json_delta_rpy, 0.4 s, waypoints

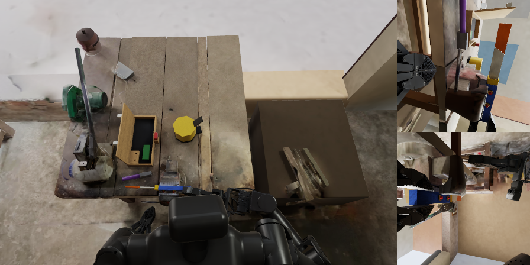R 231 44 168, 23 97 0, 1 0 100, 28. L 169 207 32, 90 -42 -12, -40 -90 18, 0. Camera 17 -13 1265, 41 0 -91, -1 -100 0

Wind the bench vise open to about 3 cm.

{"right": {"position": {"x": 0.1, "y": -1.0, "z": -12.0}, "rotation": {"roll": 0.0, "pitch": 0.5, "yaw": 0.5}, "grip": 0.00}, "left": {"position": {"x": -0.1, "y": -0.1, "z": -0.1}}}
